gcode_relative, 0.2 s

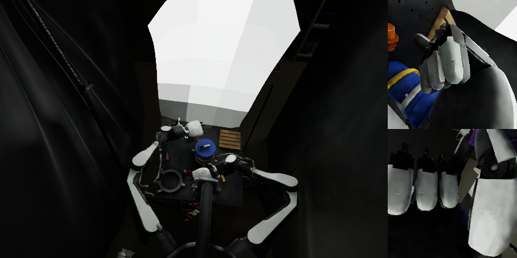R 279 24 46, -50 1 -87, 39 -89 -23, 6, tips 39 88 65, 40 56 69, 22 74 4, 36 74 -10, 49 73 -28. L 589 67 54, -1 -28 -96, 54 -81 23, 36, tips 24 -101 85, 23 -38 86, 23 -73 23, 40 -70 13, 57 -68 2. Camera -108 38 1168, 56 4 -83, 11 -99 3

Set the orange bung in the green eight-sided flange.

T1 G91 G1 X0.6 Y0.6 Z-13.0 A0.1 B0.1 C0.2 S0.0
T2 G91 G1 X0.0 Y0.0 Z0.0 A0.0 B0.0 C0.0 S33.7
